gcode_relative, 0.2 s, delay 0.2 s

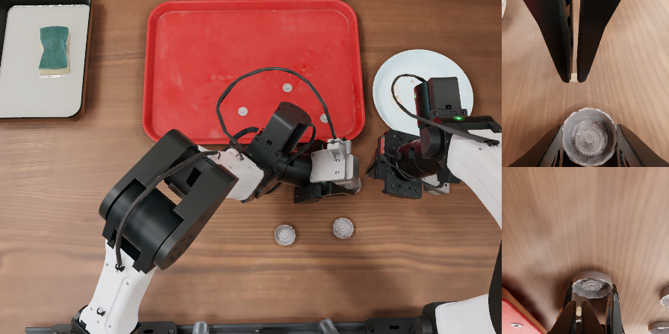R 271 -180 48, 8 37 -92, -99 12 -4, 5. L 267 -142 13, -10 -86 -50, -99 10 1, 35. Camera 17 29 913, 30 0 -95, -2 -100 0

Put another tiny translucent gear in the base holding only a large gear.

T1 G91 G1 X-0.1 Y3.4 Z-4.6 A0.0 B-0.2 C0.2 S0.0
T2 G91 G1 X0.0 Y0.0 Z0.0 A0.0 B0.0 C0.0 S29.6
